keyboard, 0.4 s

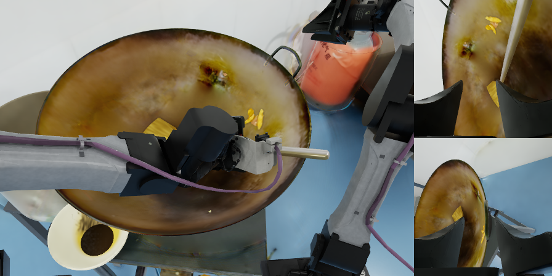R 283 389 682, -67 35 65, 70 60 40, 50. L 41 462 399, 50 41 76, 12 84 -54, 54. Camera 1418, 3 77 64, 100 -4 0

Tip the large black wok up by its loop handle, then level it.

esc
